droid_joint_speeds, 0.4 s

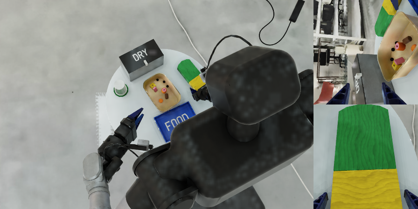R joints -5 -36 56 -99 33 44 -11, 316 -155 16, 73 11 -68, 15 -99 -1, 89. L joints 13 48 -19 -95 -41 -45 107, 272 152 171, 42 -86 -28, -31 15 -94, 39. Camera -32 246 1377, 25 -13 -96, -47 -89 0

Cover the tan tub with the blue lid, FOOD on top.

[-0.05, -0.16, 0.04, -0.62, -0.53, 0.54, -0.36, 0.12, 0.00, 0.00, 0.00, 0.00, 0.00, 0.00, 0.00, 0.61]
